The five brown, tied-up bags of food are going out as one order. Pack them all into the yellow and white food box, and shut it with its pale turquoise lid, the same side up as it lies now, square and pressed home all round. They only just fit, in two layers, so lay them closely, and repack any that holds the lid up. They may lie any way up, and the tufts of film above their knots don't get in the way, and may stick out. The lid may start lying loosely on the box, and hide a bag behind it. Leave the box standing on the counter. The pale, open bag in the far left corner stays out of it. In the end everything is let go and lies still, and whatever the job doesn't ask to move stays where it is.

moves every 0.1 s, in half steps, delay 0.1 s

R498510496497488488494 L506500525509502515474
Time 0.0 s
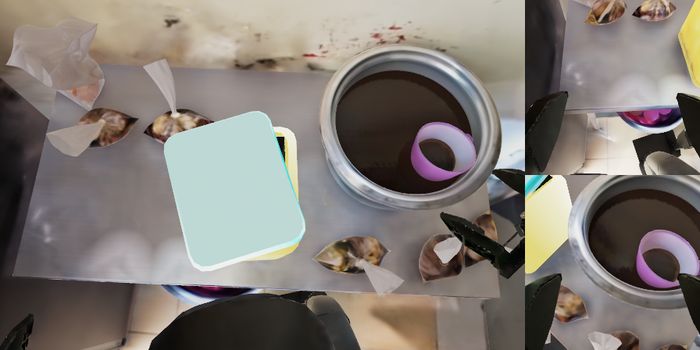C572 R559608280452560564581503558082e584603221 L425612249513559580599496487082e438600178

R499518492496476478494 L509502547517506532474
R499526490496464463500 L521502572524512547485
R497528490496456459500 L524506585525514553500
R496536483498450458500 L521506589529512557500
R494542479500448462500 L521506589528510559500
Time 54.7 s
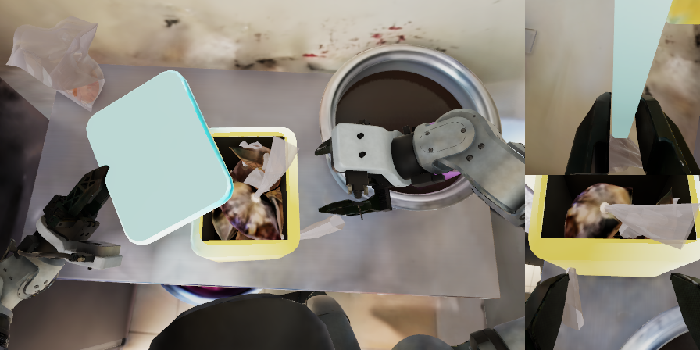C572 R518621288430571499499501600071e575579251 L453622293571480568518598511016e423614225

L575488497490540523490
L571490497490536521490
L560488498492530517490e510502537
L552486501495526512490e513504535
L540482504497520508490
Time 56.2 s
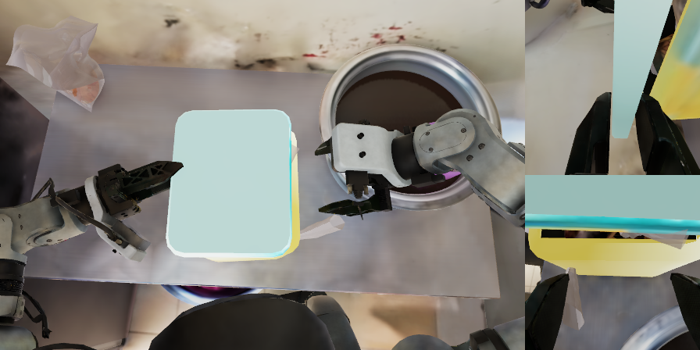C572 R518621288430571499499501600071e575579251 L473619292592501538499600499016e426612237

hold
hold
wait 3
L500508498
L500514496
L501522494
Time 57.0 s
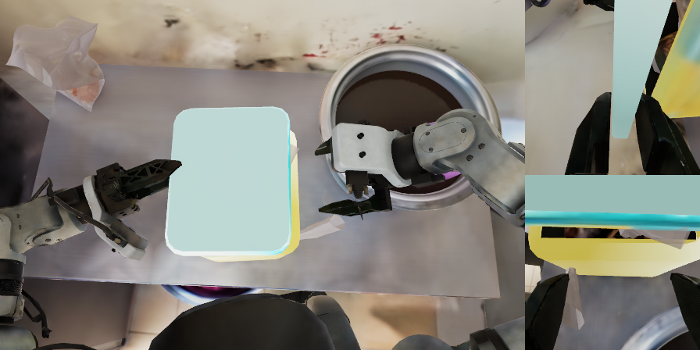C572 R518621288430571499499501600071e575579251 L473619292592500538500600499016e426612237

L503526494
L502522496
L502522498
L500516498
L498512500
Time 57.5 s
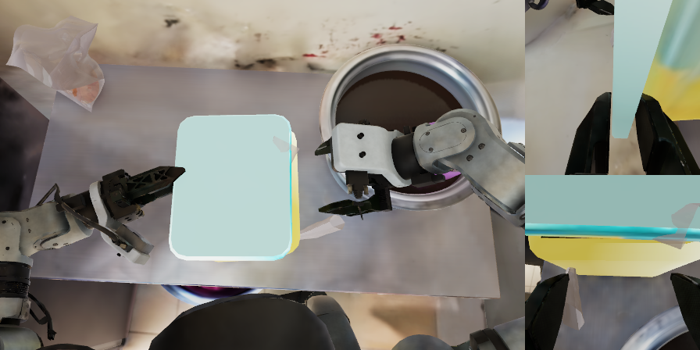C572 R518621288430571499499501600071e575579251 L474623291593499538501600500016e427614236

L498510500
L498510500
L498508500
L498508500
L500508498
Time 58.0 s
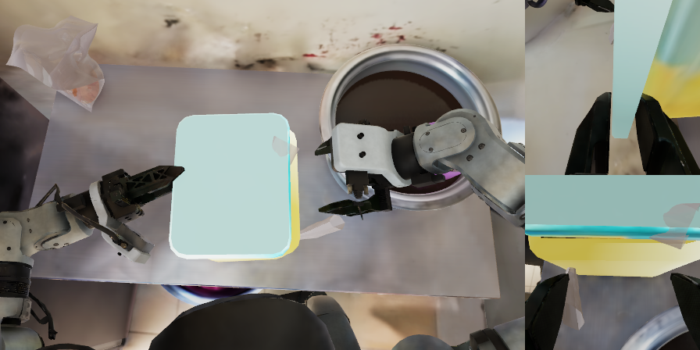C572 R518621288430571499499501600071e575579251 L473623292592500539500600500016e427614236

L500506498
L502506498
L502504498
hold
hold
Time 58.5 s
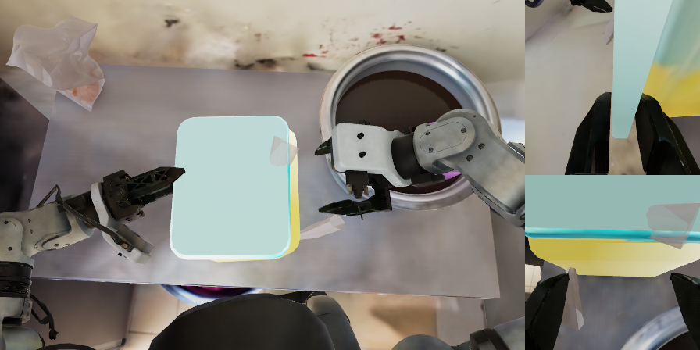C572 R518621288430571499499501600071e575579251 L473624292592501538499600499016e427614236

hold
hold
R490504501 L500498500500500498514
R480506504 L498498500500500498514
R474510503 L496498500500500498511
R471510505 L494500499
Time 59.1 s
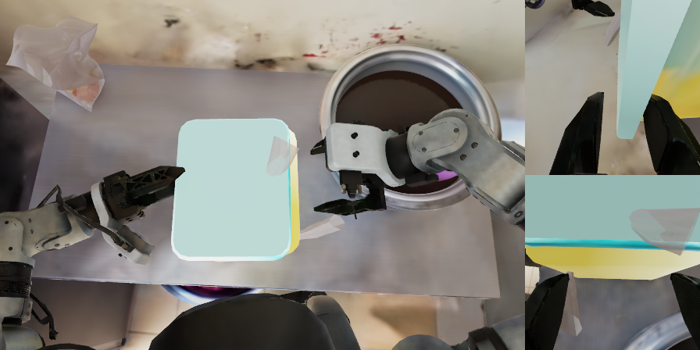C572 R515622289430571499499500600071e574579253 L473624291593500538500600499029e427614236

R476510504 L486502497
R478510504 L478504494
R488506503 L473504491
R494504501 L471506491
L477504492
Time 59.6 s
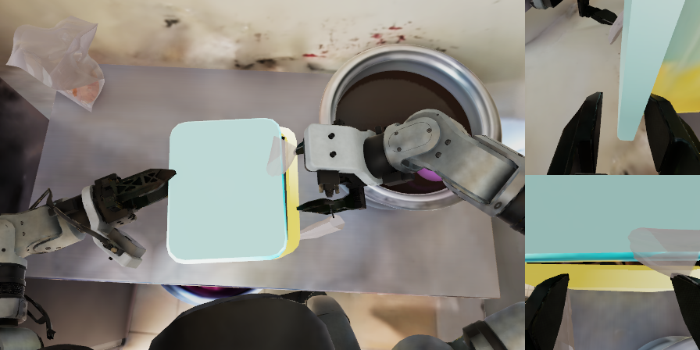C572 R511623290430571499499500600071e572579256 L470623290593499538501600500029e426614236

L480506494
L488504497
L492506499e496490498
L496504500e496490498
L498508500
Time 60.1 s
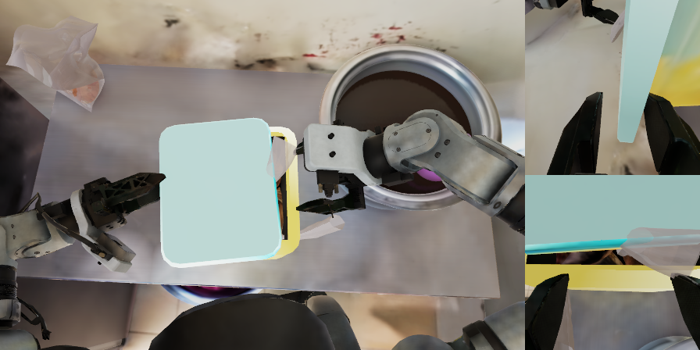C572 R511623289430571499499501600071e572579256 L467623289593499538501600499029e426613235

L500506500
L498504500
hold
hold
hold
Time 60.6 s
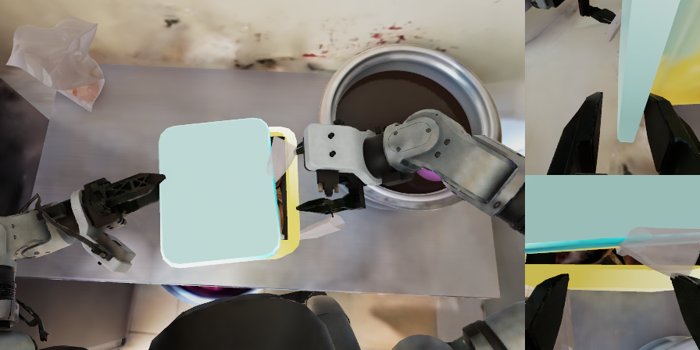C572 R511623290430571499499501600071e572579256 L467624289593500538501600499029e426612235

hold
R494502501500496500500 L500506500500500500508
R487504505500492500500 L500512500500500500508
R481506506500488500500 L500514500500500500505
R483504508502488500500 L500510502
R485504511502490500500 L488506499500492500500
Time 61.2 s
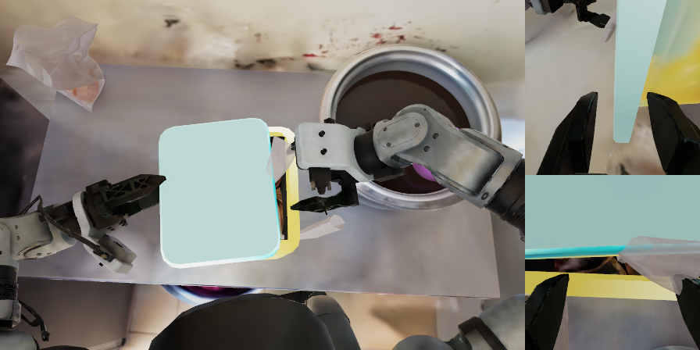C572 R508625290430571494494502600071e570579259 L467626289593500538500600499037e426613234

R485504511504490500500 L478502494500486500500
R491502507504494500500 L475496489502484498500
R498498504 L477488490504484498500
L486490495502490498500e490482479
L496488500
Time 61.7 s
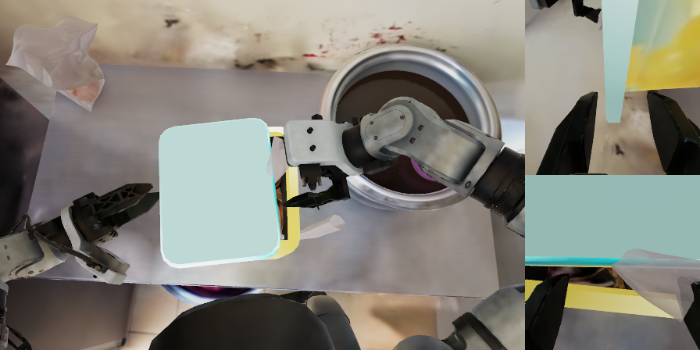C572 R506625291430571492490501599071e568580262 L462626286588502547499600499037e424612229

L502494502
hold
hold
L500496502
hold
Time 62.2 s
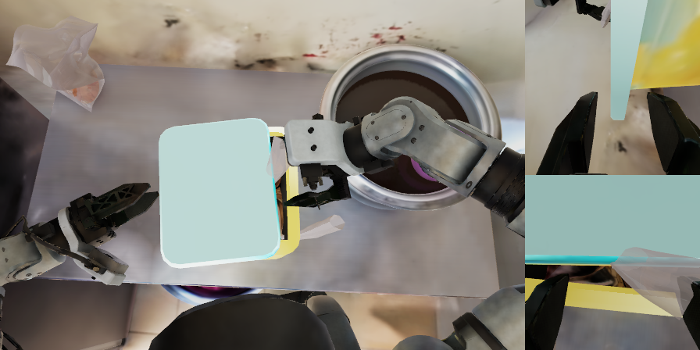C572 R506625291430571493490500599071e568580262 L462626287588501548500600499037e423610228

hold
hold
hold
R496500500 L500500500500500500469
R494500499 L498502500500500500469
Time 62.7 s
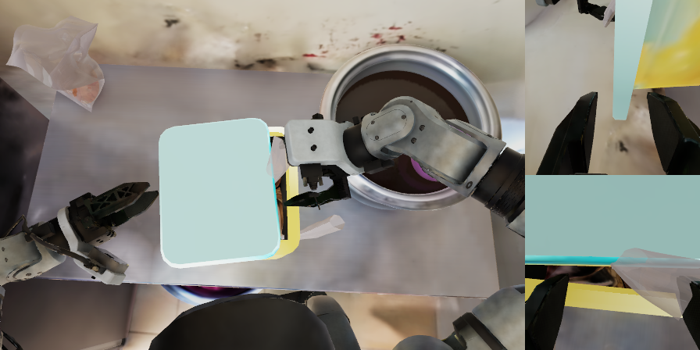C572 R506625291430571492490500599071e568580262 L462626287588500548500600499024e423610228

R494502499 L500502500500500500482
R494502499 L502502500
R492502499 L506502501
R492502499 L510502501
R490498497498498502500 L514500499
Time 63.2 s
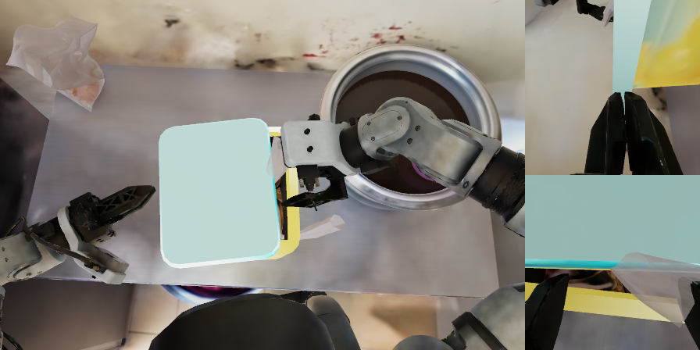C572 R505625291430571493489500599071e567580262 L462626287588501548499600500002e423610228

R486494495 L519500496500504498500
R483490492500496504500 L517500494500506496500
R479486490499494506500 L519498492498508496500
R479480488499492508500 L519490492498508496500
R479470488501492508500 L519482490499508494500
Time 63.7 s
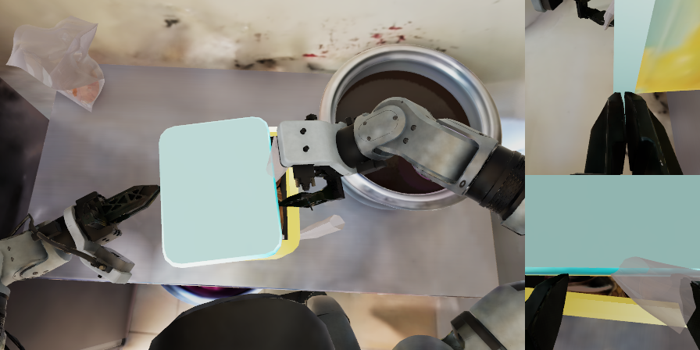C572 R504625291430571493490500599071e567579262 L464626287588501548499600500002e423610228

R487466489501494508500 L525476492501510494500
R497466490501498508500 L533474495501514494500
R507474489499500506500 L543480496501518494500
R513484487499502506500 L549490497499520494500
R513488487501502506500 L549496497497518494500
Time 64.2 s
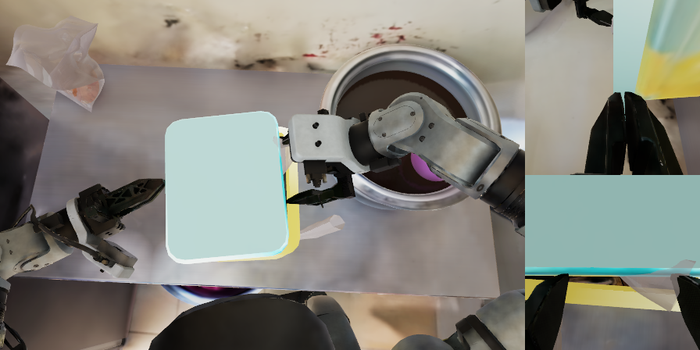C572 R507621291430571495493500600071e569578260 L467622288589500545500600501002e423610230

R511490487501500506500 L547496495496518496500
R507494487502500504500 L543496492498518496500
R503496488 L539496492498516496500
R495496489 L531496491499514494500
R489496491500494504500 L525496488499512494500
